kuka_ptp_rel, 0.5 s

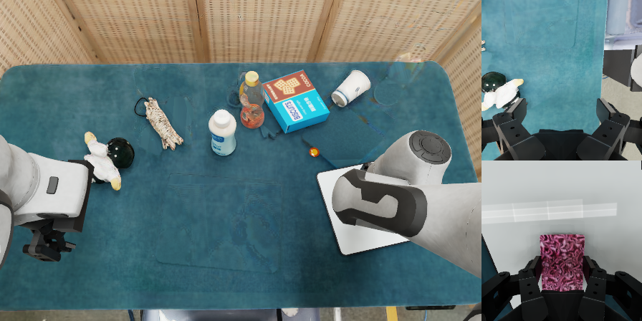R joints -15 13 1 -148 -1 159 34, 428 -351 41, -2 0 -100, -100 2 2, 50. L joints 0 -40 -1 -153 0 112 46, 329 244 304, -2 0 -100, -100 2 2, 85. Camera 218 -29 867, 36 -2 -93, -1 -100 2

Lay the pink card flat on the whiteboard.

R: PTP_REL {A1 0.26, A2 -0.03, A3 -0.20, A4 0.11, A5 0.17, A6 -0.08, A7 -0.09}
R: GRIP(10.2)
